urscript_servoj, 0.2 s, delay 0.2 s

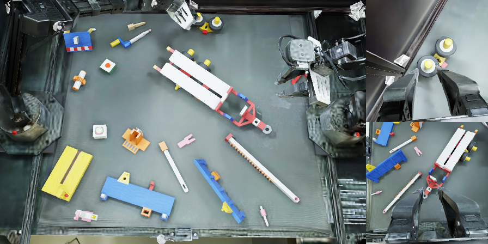R joints -2 -47 37 2 61 -2, 0 -221 271, 0 61 -79, 100 0 0, 24. L joints 39 31 -3 -14 17 18, 369 -23 64, 37 -59 -72, -85 -52 -1, 31. Camera -362 5 993, 35 0 -93, 1 -100 0
servoj([-0.0415, -0.8151, 0.6503, 0.0339, 1.0702, -0.0343]) # right
rq_move(152) # right
servoj([0.6740, 0.5427, -0.0504, -0.2475, 0.2906, 0.3204]) # left
rq_move(122) # left

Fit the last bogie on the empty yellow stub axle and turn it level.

rq_move(153) # right
servoj([0.6687, 0.5840, -0.0956, -0.2455, 0.2918, 0.3093]) # left
rq_move(118) # left
